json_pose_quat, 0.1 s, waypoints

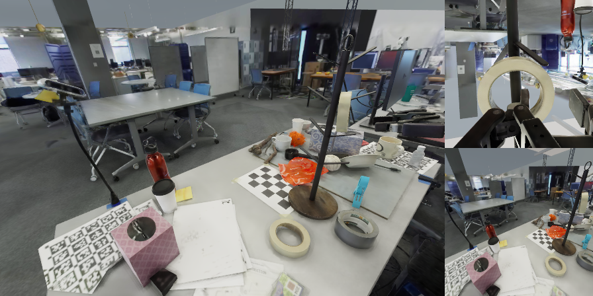R 520 -110 346, 93 32 -20, -33 95 1, 46. Camera 428 455 517, 71 -54 -46, -63 -78 -5
{"arm": {"position": [0.520, -0.110, 0.346], "rotation": [0.624, -0.123, 0.764, 0.110], "gripper": 0.046}}

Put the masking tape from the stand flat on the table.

{"arm": {"position": [0.519, -0.106, 0.357], "rotation": [0.650, -0.125, 0.741, 0.115], "gripper": 0.047}}
